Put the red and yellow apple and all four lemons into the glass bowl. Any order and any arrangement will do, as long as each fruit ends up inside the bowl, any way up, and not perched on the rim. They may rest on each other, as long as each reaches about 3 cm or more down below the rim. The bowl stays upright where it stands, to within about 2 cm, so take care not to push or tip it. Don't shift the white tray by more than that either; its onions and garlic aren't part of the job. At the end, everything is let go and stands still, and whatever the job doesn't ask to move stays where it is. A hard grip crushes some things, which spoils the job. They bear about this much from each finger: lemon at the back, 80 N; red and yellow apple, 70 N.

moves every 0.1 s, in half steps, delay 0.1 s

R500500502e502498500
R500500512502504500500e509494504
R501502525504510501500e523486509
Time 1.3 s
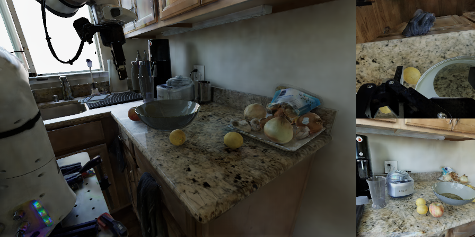C521 R455522399513598485463519591088e377435313

R501504543506516499500e540476516
R501506564508520502500e558466526
R500506582510526502500e576458536
R501508596509532504500e592452547
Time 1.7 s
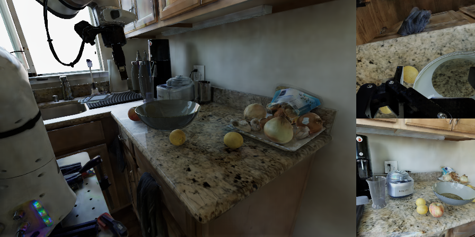C521 R455523403514598488471516594088e380434314

R503514607511536504500e606450560
R503522617511540506500e614452572
R504532623511544506500e620456584
R500540629509548508500e623464597
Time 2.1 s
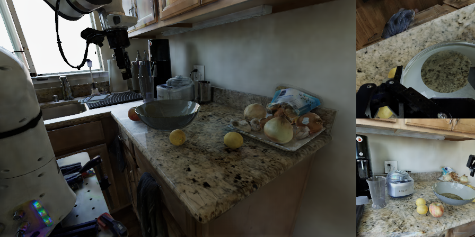C521 R455525417511599493488508599088e391428320

R500550633509550508500e621472606
R495558636508552510500e619482616
R493566635506554509500e612494621
R491572633504554509500e605504625
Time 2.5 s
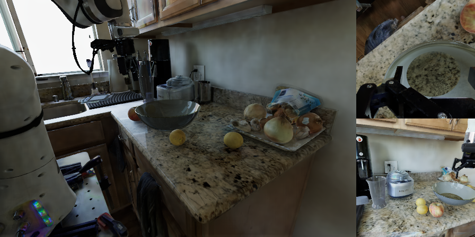C521 R453532434507600498513502599088e405425332

R488578628505554507500e595514625
R487582622503552507500e585524623
R486584611503550507500e574530619
R486584601501548504500e561534612
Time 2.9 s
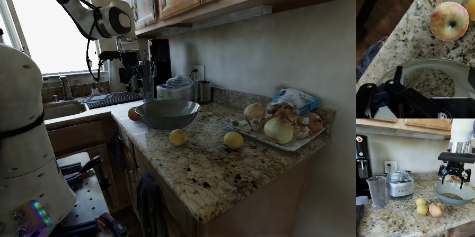C521 R450545452502600500542499591088e418426349

R488578591501542504500e551538602
R488572579500538502500e541538590
R490560567500532502500e531534578
R495546556500524500500e524530562
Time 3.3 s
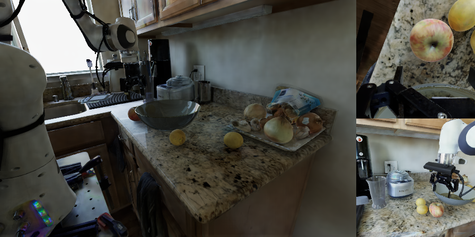C521 R447555462500600500558500582088e424430360

R498530542500516500500e516522544
R502516531500510498500e510514529
R506504522500506498500
R507500518
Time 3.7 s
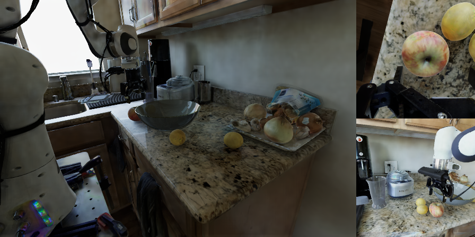C521 R446560466499600500564501577088e426433366

R505498513
R505498513
R506500511
R504500511
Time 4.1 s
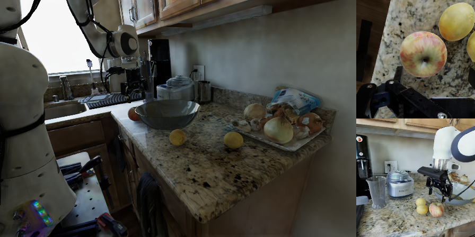C521 R446560467500600500565500576088e427433367

R503502507
R501502504
hold
hold
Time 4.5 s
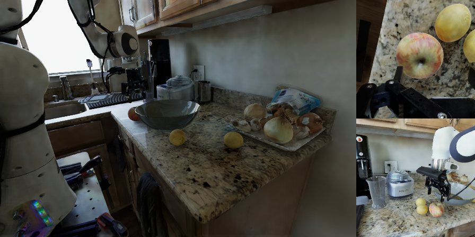C521 R447560468500600500565500576088e427433367

hold
R499498496
R499498496
R499498496
R499498496
R499498496
R499498496
R487514483
R477528473
R477554473
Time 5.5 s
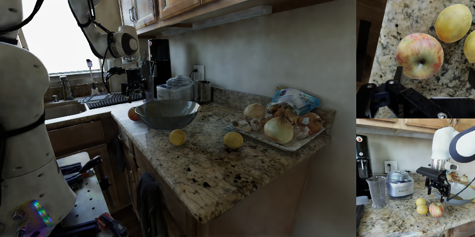C521 R446561468500600500565500576088e427434368

R482572480
R490582490
R496586497
R500576502
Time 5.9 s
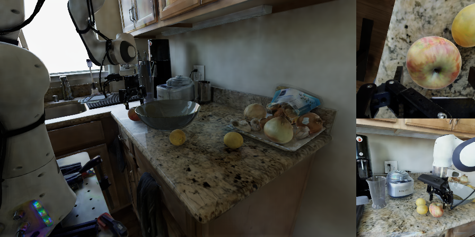C521 R443571464500600498565501576088e428435371

R501564504
R501544506
R499530506
R498516508
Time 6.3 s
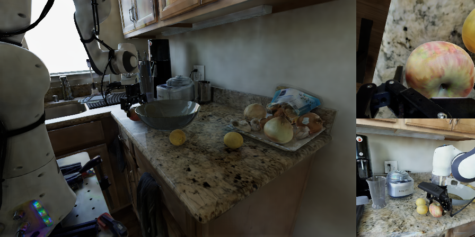C521 R443579464500600498565502576088e430438375

R498508508
R500504508
R501504506
R501504506504500499460
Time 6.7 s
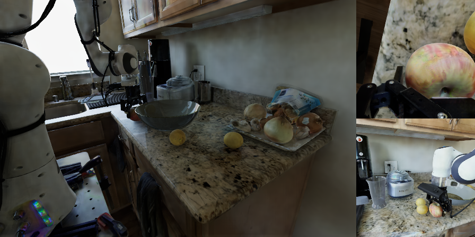C521 R443580464500600498565502576088e430439376

R499504504504500499460
R500506500502500500460
R498506500502500500460
R498506498502500500460
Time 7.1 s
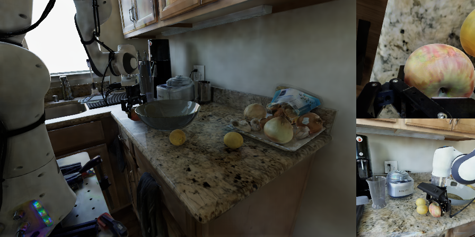C521 R443579465500600500565500576082e430439376

R498506498502500500460
R498506498
R498506498
R498504498
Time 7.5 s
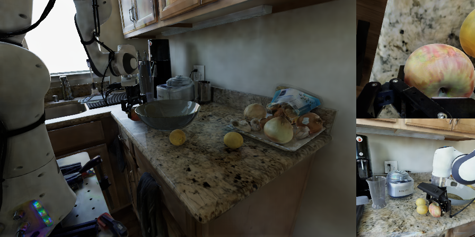C521 R443579465500600500565500576082e430438375

R498504498
R499476496
R499448496
R506406491
R513368486
R524340474
R531328466
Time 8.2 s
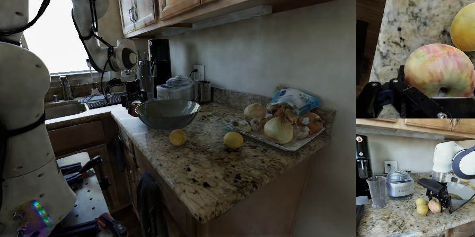C521 R445572466501600501566498575082e428436371

R541344457
R546366452
R531412459497496505490
R512448470497496505490
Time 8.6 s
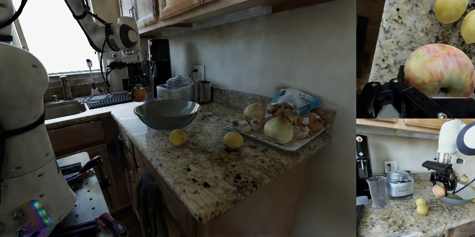C521 R453550461503600502566497575082e424429359

R496472479497496505490
R489484483497496505490
R489484483497496505490
R489482485497496505490
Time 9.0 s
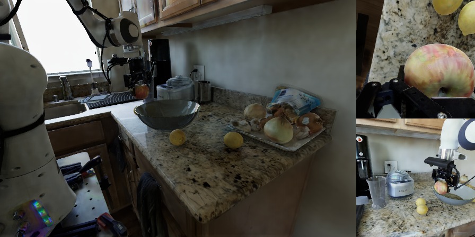C521 R454549460503600501566497575082e423428357

R492482488
R495482493
R499486496
R500494498
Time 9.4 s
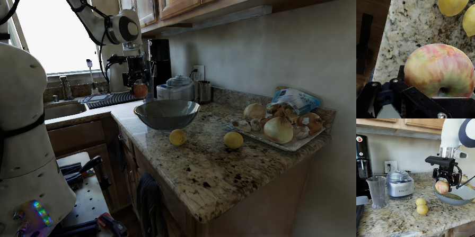C521 R453547459501600500565500576081e423428356

hold
R502504500
R500506500
R500506502
R500504502
R499504504
R501502504
R501502504
R501502504
R525496489
R548490473
R572494459
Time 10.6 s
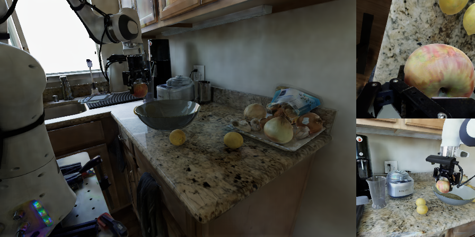C521 R454546458500600500565500576081e423428355

R582500449
R581512443
R573522443
R567532450
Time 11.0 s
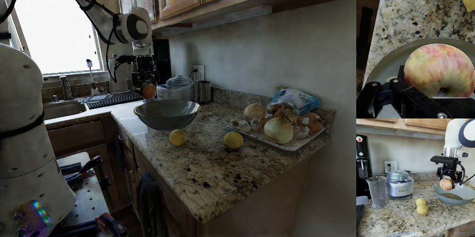C521 R466548451500600499565501576081e425428354

R564540454
R561548459
R563556462
R562564466
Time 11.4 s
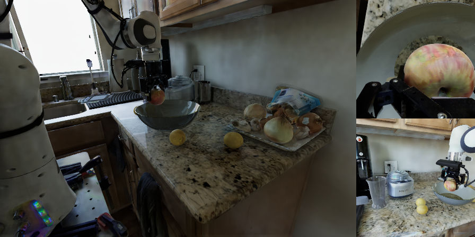C521 R476553444500600499565501576081e427428354

R562568468
R557574471
R554578474
R540582484
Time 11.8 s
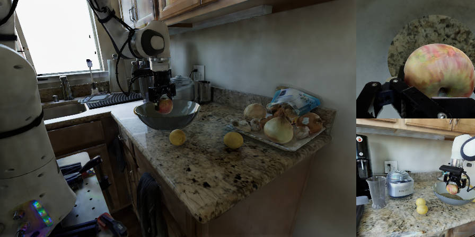C521 R486565437499600499565501576081e432430358

R531586490
R519568498
R512548502
R509524504503498496514
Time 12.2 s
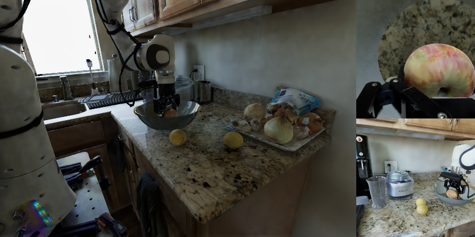C521 R488575436499600499566501575081e437433362

R509508504503498496507
R509500504503498496507
R509498504
R508498502
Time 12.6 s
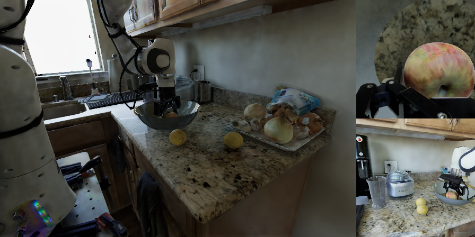C521 R488577436499600500566501575088e438434363

R508498502
R506500499
R504500499
hold
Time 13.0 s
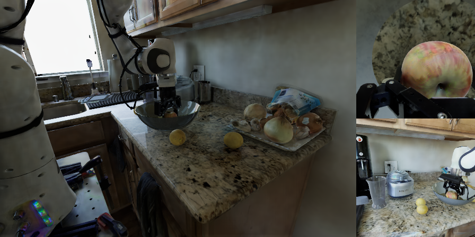C521 R489577436500600501565500576088e438434363

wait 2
R500474500
R500446500
R492410509498494500500
R482382517498490500500
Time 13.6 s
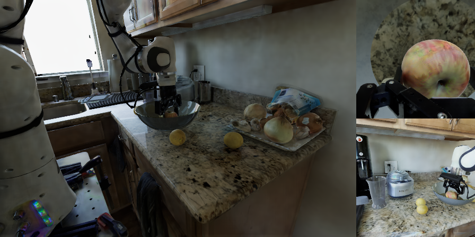C521 R490574437500600501565499576088e437433362

R468370536496478501500
R453372552496470501500
R447392559495470503500
R449412559495472503500
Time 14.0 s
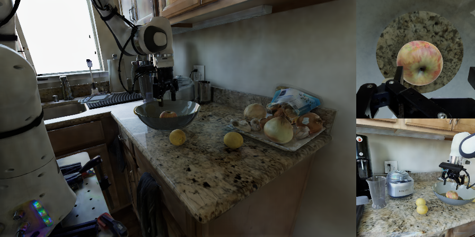C521 R487556443502600502556497583088e431429356

R466448538495482503500
R480476518495490503500
R491494502495496503500
R495502495495498505500
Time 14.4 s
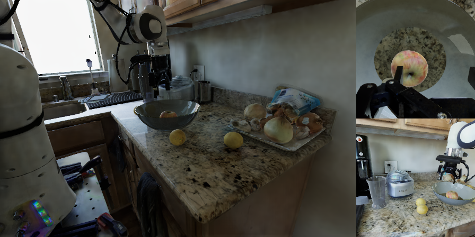C521 R482547450502600503548497588088e428428355

R495502495495500505500
R495502495495500503500
hold
hold
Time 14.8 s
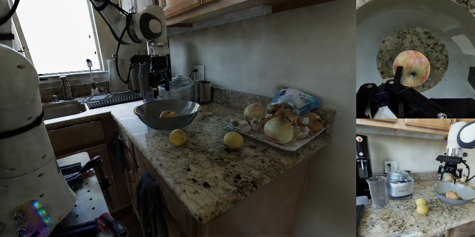C521 R482547449501600501548499588088e428428355

hold
hold
R499502504
hold
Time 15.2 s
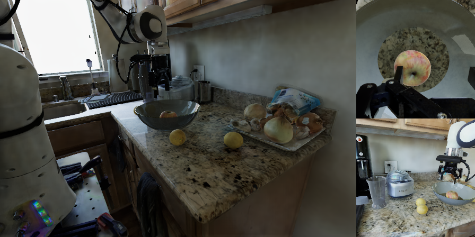C521 R482547449501600500548499588088e428429355

hold
hold
hold
hold
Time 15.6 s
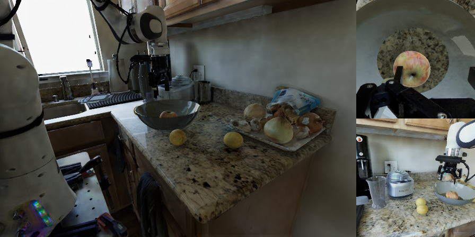C521 R482547449500600500548500588088e429429355

R492502519500496500500e506504511
R472510568500486500500e516518542
R443522629498472500500e526538581
R410540684498460500500e533562621
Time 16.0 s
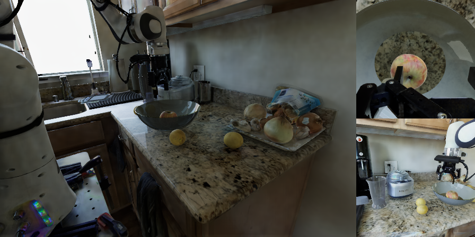C521 R480547453500600501545499589088e429430358

R386558709498454500500e530582645
R384568699498456500500e524590644
R412560650496466499500e515578617
R459540590496480497500e509556575
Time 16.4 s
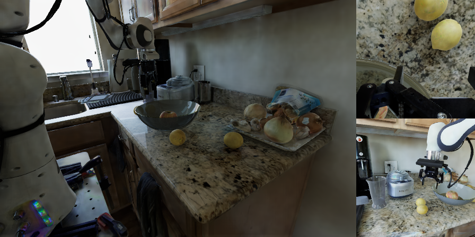C521 R461553480499600501525499597088e432438373

R497518546497490495500
R514502519499496496500
R513494509
R510492502
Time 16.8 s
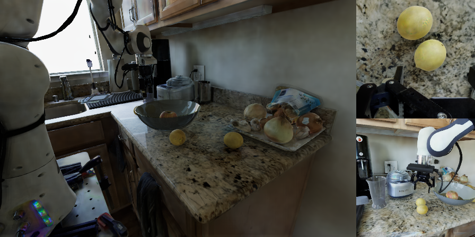C521 R457558489498600500520500598088e434444381

R506496501
R504498499
hold
hold
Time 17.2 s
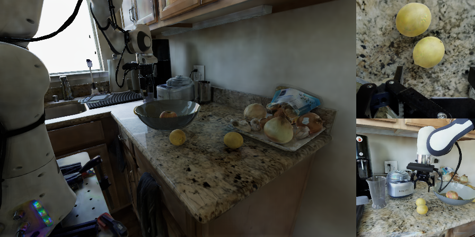C521 R458557489499600500519500598088e434444381

hold
hold
hold
hold
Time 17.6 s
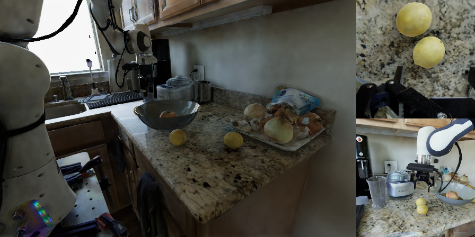C521 R458557489500600500518500598088e433444382

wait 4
R498528500
R498556502
R498584502
R497604504
R499608506
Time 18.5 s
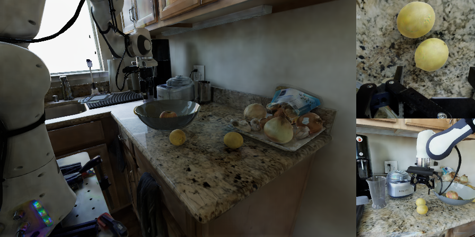C521 R458563488500600499518501598088e434446383

R499606506
R500586508
R498566508
R498544508
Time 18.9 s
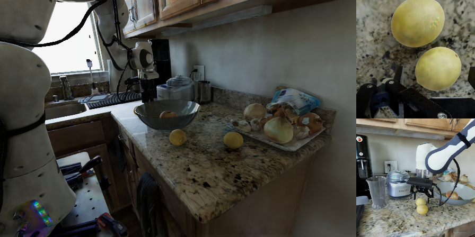C521 R458578488499600498517502599088e436451388

R498528508504504499500
R500516510504504499500
R500510510504504499500
R500508510504504499500
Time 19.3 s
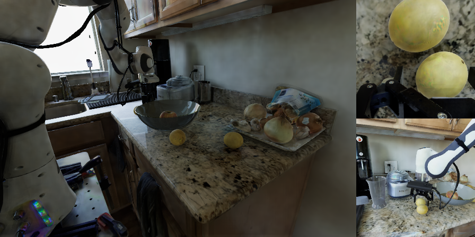C521 R458581488499600498517502599088e437453390

R500508510504504499500
R500508510504504499460
R500508508504504499460
R499506504502502498460
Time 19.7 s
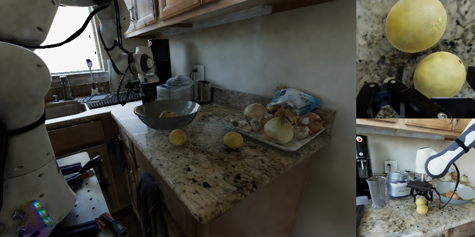C521 R458582489500600499518501598080e437453390

R500504500500502498460
R498502498500500500460
R498500498500500500460
R498500498500500500460
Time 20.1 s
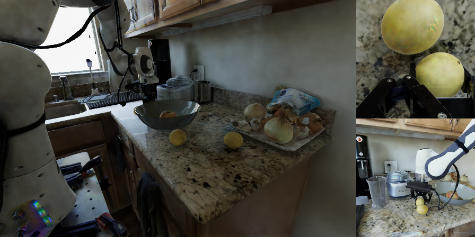C521 R458582489500600500518500598057e437454390

R498500498500500500460
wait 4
R498468498
R498436498
R502396478500498500490
R507362455498496502490
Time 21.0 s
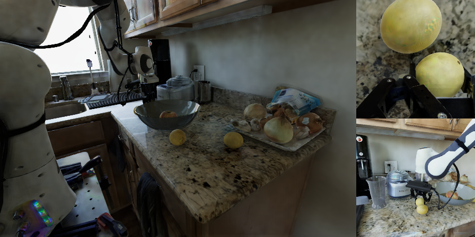C521 R458580490501600501518499598057e436452389

R510346422498492502490
R507380426497492504490
R507388407497490505490
R504404401496488507490
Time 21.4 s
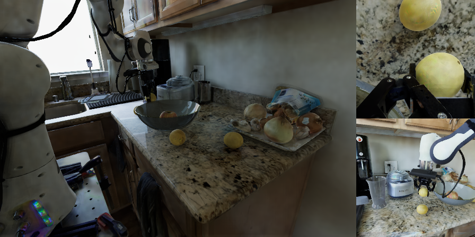C521 R461563485503600502517498599057e433443380

R504408393496486507490
R499430414497488505490
R492450439497492505490
R485470462499494506490
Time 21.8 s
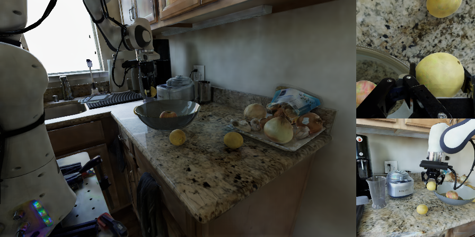C521 R464552474503600501513499599057e431436370

R484484476499494506490
R487488483499496506490
R490488488499496506490
R496486491499498506490
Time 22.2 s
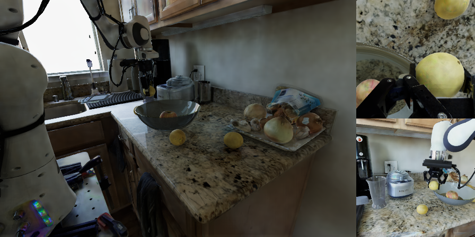C521 R463551471502600501512499599057e429434367

R497486493
R499490496
R498494498
hold
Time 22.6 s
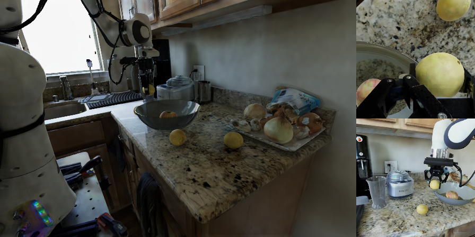C521 R462549470500600500511500599057e429433366

hold
R500504502
R502504502
R502504502
R502504502
R502504502
R502504502
R502504502
R507500475500498500490
R515498448
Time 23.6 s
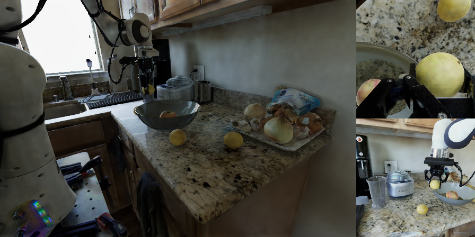C521 R462549470500600500511500599057e429433365

R519494424500494498490
R523488409502492498490
R520490404505492497490
R518494404507490497490
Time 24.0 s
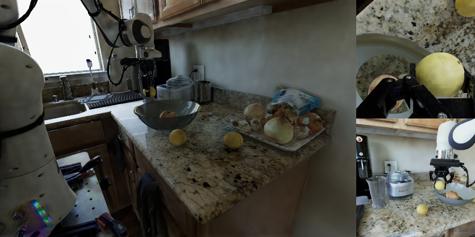C521 R465550460498600498509503600057e428431362

R517508406507490497490
R516520409507490497490
R514540423505490497490
R511556435505490497490
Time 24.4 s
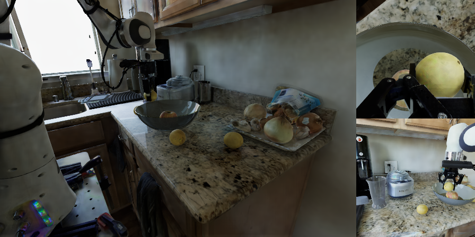C521 R468553447498600498505502600057e426428355

R508568449505492497490
R508574459507492497490
R510576473505492497490
R509580484505494497490
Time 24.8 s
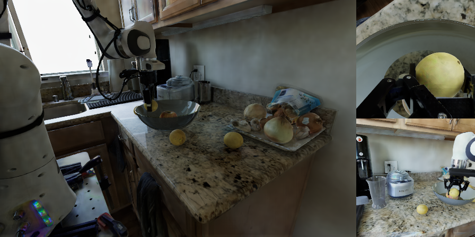C521 R468563438498600498501502600057e426428354

R509564496505496497490
R510548502503496496490
R511526506503496496514
R513510507503496495513
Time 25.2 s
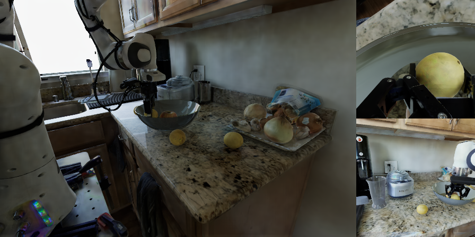C521 R468572436498600499501501600057e429429358

R515502507503496495513
R513500507503496495507
R513500507503496495500
R513500507503496495500
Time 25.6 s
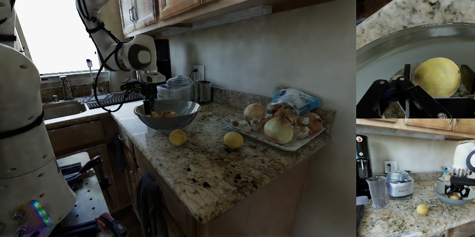C521 R468573436498600499501501600070e429430358

R509500504
R506502501
hold
hold
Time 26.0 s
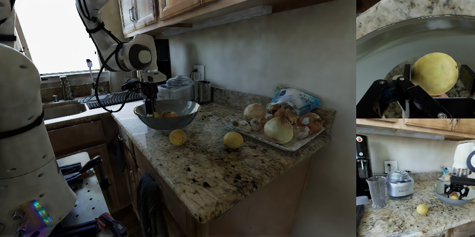C521 R470572437500600500499500600070e430430358

R498504500
R496480499
R496456501
R489422514500500500518
